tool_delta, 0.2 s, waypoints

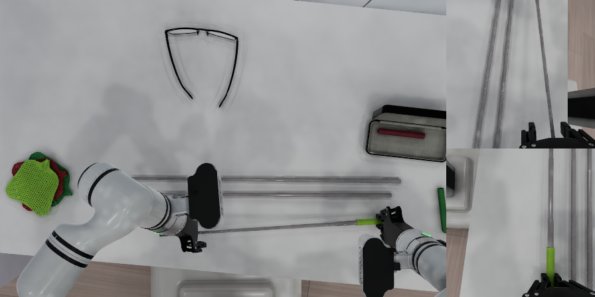R 300 830 -190, -1 100 5, -3 -5 100, 11. L -66 798 -204, 27 88 -38, 7 -41 -91, 45. Camera 860, -2 100 -5, 100 2 0

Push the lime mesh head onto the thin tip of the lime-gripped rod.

R467491508504501501489 L497507505498499498501
